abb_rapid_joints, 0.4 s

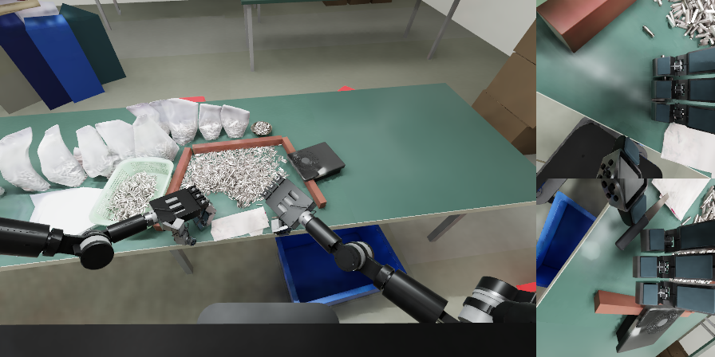R joints 112 -76 -125 -58 60 -9 -70, 508 -61 43, 18 -36 -91, -98 -3 -19, 10, tips -111 -72 125, -92 -89 114, -64 -102 117, -43 -122 111. L joints -132 -37 16 84 88 -38 31, 450 244 16, -20 10 -97, 95 -20 -22, 46, tips -111 63 133, -110 114 131, -86 133 128, -63 153 124. Torso joints 13. Base. Camera 43 0 808, 63 0 -77, 0 -100 0
T_ROB_R: MoveAbsJ [112.4,-75.7,-125.1,-58.4,60.2,-9.0,-70.3], vmax, fine, tool0;
T_ROB_R: g_MoveTo 9.6;
T_ROB_R: Set_thumb [-110.5,-71.9,125.0];
T_ROB_R: Set_index [-92.2,-89.2,114.4];
T_ROB_R: Set_middle [-64.0,-101.7,116.6];
T_ROB_R: Set_ring [-42.9,-121.5,111.5];
T_ROB_L: MoveAbsJ [-131.7,-37.1,15.8,84.0,88.3,-37.8,30.8], vmax, fine, tool0;
T_ROB_L: g_MoveTo 46.0;
T_ROB_L: Set_thumb [-111.0,62.7,133.3];
T_ROB_L: Set_index [-109.9,114.1,130.7];
T_ROB_L: Set_middle [-85.7,132.5,127.6];
T_ROB_L: Set_ring [-63.4,153.5,124.5];
Set_torso [13.2];
Set_base [0.0,0.0,0.0];

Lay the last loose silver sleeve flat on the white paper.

T_ROB_R: g_MoveTo 8.8;
T_ROB_R: Set_thumb [-111.1,-71.6,125.2];
T_ROB_R: Set_index [-92.9,-90.0,114.4];
T_ROB_R: Set_middle [-64.3,-102.1,116.8];
T_ROB_R: Set_ring [-43.2,-122.0,111.7];
T_ROB_L: MoveAbsJ [-131.7,-38.7,15.2,82.2,88.1,-37.1,30.3], vmax, fine, tool0;
T_ROB_L: g_MoveTo 29.4;
T_ROB_L: Set_thumb [-110.8,67.3,129.8];
T_ROB_L: Set_index [-100.2,102.1,127.5];
T_ROB_L: Set_middle [-76.4,120.1,124.4];
T_ROB_L: Set_ring [-53.6,139.2,120.0];
